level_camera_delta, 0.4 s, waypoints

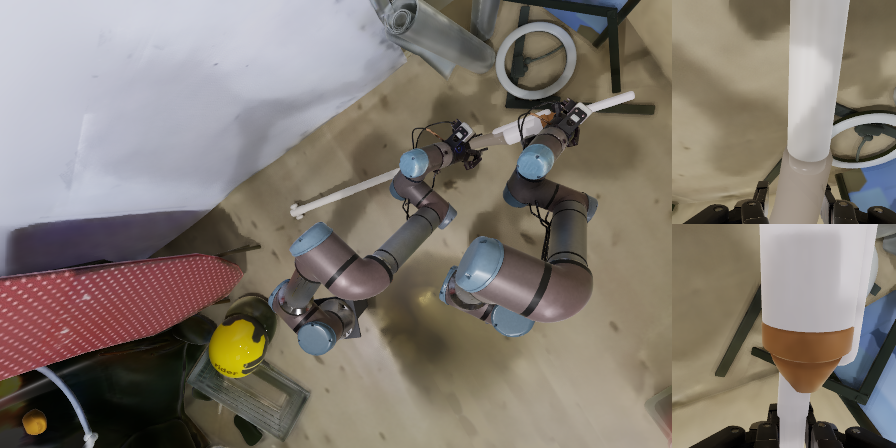R 282 1366 196, 43 75 49, -41 -33 85, 20. L 34 1439 127, 62 74 25, -34 -3 94, 43. Camera 1745, -30 95 -10, 95 30 0

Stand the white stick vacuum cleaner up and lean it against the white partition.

R430357545513488488480 L447391532513488488460
